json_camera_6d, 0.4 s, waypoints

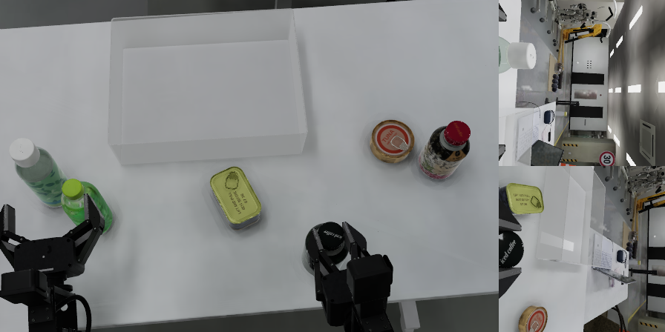R 116 102 851, -20 -68 71, 98 -20 8, 38. L -288 38 867, -13 -94 32, 99 -13 2, 107. Camera 992, 0 -40 -92
{"right": {"position": [0.116, 0.102, 0.851], "rotation": [-0.090, -0.709, -0.700, 0.975, -0.205, 0.081], "gripper": 0.038}, "left": {"position": [-0.288, 0.038, 0.867], "rotation": [-0.021, -0.321, -0.947, 0.991, -0.131, 0.023], "gripper": 0.107}}

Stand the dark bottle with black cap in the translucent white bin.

{"right": {"position": [0.070, -0.054, 0.836], "rotation": [-0.112, -0.699, -0.706, 0.959, -0.263, 0.108], "gripper": 0.022}, "left": {"position": [-0.288, 0.038, 0.867], "rotation": [-0.021, -0.321, -0.947, 0.991, -0.131, 0.023], "gripper": 0.107}}
